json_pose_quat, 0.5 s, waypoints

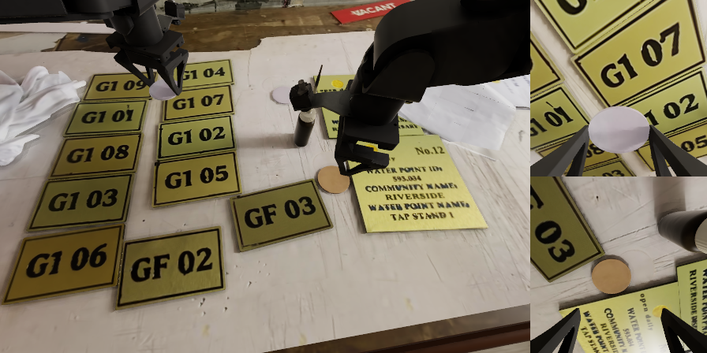R 446 -115 81, 2 1 -100, 97 -24 2, 79. L 599 211 84, 0 2 -100, -36 -93 -2, 58. Base. Camera 219 25 386, 50 -1 -86, -1 -100 1
{"right": {"position": [0.446, -0.115, 0.081], "rotation": [0.004, 0.786, 0.618, 0.012], "gripper": 0.079}, "left": {"position": [0.599, 0.211, 0.084], "rotation": [0.010, -0.983, 0.182, 0.003], "gripper": 0.058}, "base": [0.000, 0.000, 0.000]}

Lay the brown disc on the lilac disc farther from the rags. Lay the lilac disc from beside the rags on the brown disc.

{"right": {"position": [0.439, -0.111, 0.053], "rotation": [0.000, 0.781, 0.624, 0.002], "gripper": 0.080}, "left": {"rotation": [0.010, -0.983, 0.182, 0.002], "gripper": 0.048}}
